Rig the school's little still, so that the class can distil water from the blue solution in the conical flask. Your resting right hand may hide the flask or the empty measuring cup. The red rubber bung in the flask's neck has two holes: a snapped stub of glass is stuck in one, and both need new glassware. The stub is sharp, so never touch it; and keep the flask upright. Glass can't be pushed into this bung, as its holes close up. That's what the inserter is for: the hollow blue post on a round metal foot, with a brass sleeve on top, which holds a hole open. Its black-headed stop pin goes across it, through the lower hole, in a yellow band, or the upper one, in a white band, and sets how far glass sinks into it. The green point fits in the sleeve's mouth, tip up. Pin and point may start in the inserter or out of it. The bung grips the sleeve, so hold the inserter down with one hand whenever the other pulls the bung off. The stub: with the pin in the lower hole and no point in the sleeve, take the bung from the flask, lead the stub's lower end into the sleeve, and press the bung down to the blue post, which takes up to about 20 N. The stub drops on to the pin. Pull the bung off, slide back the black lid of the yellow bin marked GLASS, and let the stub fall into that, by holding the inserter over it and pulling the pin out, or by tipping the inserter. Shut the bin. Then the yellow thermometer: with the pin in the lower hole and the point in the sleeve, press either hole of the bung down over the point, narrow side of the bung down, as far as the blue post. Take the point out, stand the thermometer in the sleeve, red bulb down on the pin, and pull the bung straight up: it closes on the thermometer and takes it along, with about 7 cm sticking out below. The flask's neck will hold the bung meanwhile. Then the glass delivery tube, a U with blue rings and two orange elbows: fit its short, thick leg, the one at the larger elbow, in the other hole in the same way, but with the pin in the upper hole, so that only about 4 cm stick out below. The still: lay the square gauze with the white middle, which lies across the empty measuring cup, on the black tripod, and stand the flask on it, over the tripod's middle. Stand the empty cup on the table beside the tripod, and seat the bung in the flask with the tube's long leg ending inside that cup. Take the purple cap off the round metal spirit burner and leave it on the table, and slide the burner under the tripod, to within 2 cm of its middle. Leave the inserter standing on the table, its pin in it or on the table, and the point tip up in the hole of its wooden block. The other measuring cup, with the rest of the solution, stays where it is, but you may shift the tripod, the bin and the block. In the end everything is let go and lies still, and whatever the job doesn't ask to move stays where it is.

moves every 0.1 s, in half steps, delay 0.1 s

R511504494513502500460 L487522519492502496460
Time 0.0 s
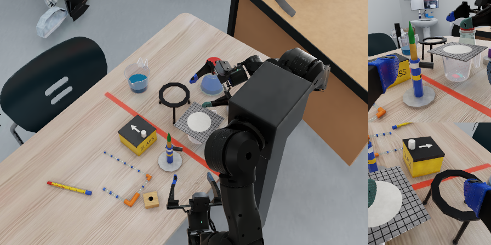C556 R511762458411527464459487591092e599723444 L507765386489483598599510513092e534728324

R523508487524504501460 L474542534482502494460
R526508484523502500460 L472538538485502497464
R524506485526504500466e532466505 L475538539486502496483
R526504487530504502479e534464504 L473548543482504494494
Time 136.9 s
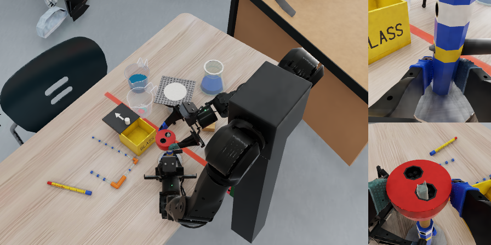C556 R486762413416529455453499588061e582730446 L489794420498520598600500503022e509739349

R532570508510502477490 L512522490492504499490
R535576508510502474490 L512522490490504498490
R536580509510500471490 L512522490489504499490
R540586511512500470490 L512522490489502499490
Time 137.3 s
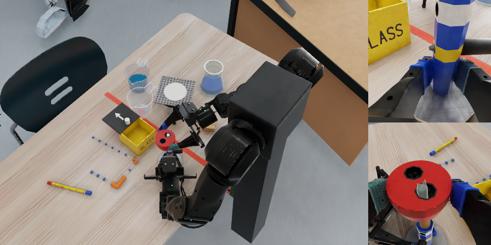C556 R486762413415529455453500588061e582730446 L489794420498520598600500502022e509739349

R543592512513500469490 L512522490490502498490
R547598513515500465490 L512522490490502498490
R550602514517500463490 L511522488490502498490
R553602514517500463490 L511522488489502499490
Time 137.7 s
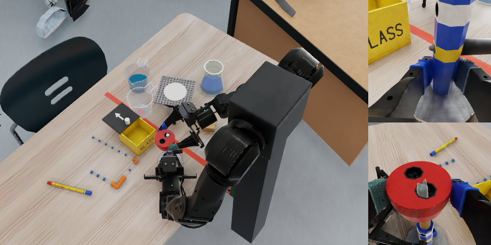C556 R485762413415529455453500588061e582731446 L489794420498520598600500503022e509739349

R547604513515500467490 L511522488489502499490
R542608510513500471490 L512522490490504498490
R540608508511500473490 L512522490490504498490
R538606508513500474490 L512522490490504500490
R542606510514500470490 L512522490490504500490
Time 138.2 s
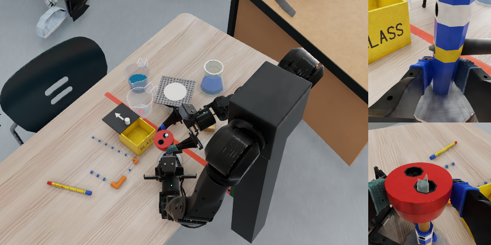C556 R484763412414523454453499588061e581731445 L489794420498520598600499503022e509739349

R544604510516500466490 L512522490490504500490
R548604512517500463490 L514524491488504502490
R548604512517500463490 L515524490488504502490
R548602512517500463490 L515524490488504502490
R548602512517500463490 L515524490488504502490
R548604512517500463490 L515524490488504502490
R548604512517500463490 L515524490488504502490
R544588510513500471490 L515524490488504502490
R539572510509500480490 L515524490488504502490
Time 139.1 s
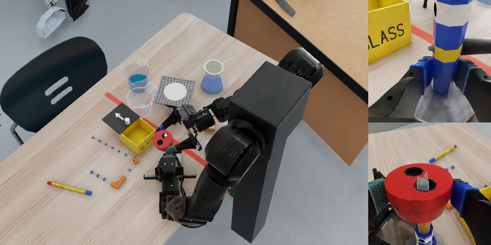C556 R484763412414521454453499588061e580732444 L489794420497520598600499503022e509739349

R535558508506500485490 L515524490488504502490
R528544506502500490490 L514522489490504500490
R521532504500500497490 L514522489489504499490
R513518503498500501490 L512522490490504498490
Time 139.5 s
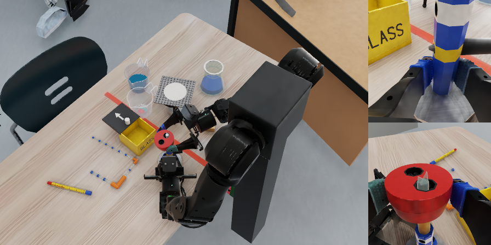C556 R485763412413516453453499588061e581732444 L489794420497520598600500503022e509739349

R508504501497500505490 L512522490490504498490
R503490500495502509490 L512522490490504498490
R502484499495502507490 L512522490490502498490
R504484499 L512522490490502498490
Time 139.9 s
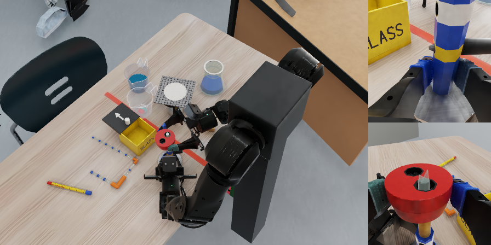C556 R485762412412510453453499588061e581732444 L489794420497520598600500503022e509739349

R504478499 L512522490489502499490
R506476501 L511522488490502498490
R508464507 L512522490490504498490
R511456514503506497490 L512522490490504498490
